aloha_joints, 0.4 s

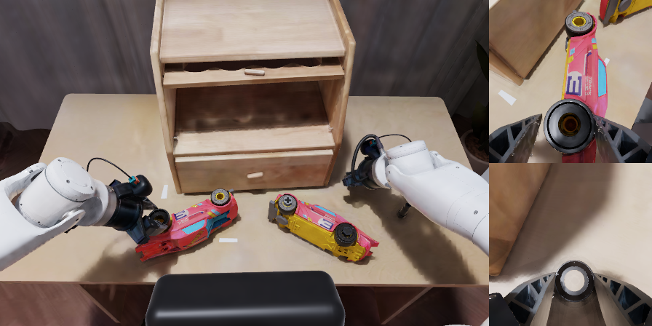R joints -36 -34 12 -73 74 35 1, 543 -314 13, 49 18 -85, 33 -94 0, 37. L joints 41 -14 -21 -118 -51 42 -26, 374 175 126, 27 -45 -85, -86 -51 -1, 47. Camera -4 2 853, 58 -2 -81, -2 -100 1
[0.721, -0.236, -0.373, -2.055, -0.885, 0.733, -0.445, 0.55, -0.631, -0.602, 0.215, -1.270, 1.295, 0.618, 0.018, 0.43]

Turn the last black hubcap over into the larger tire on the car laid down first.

[0.732, -0.243, -0.365, -2.049, -0.879, 0.721, -0.434, 0.01, -0.631, -0.602, 0.215, -1.270, 1.295, 0.618, 0.018, 0.00]
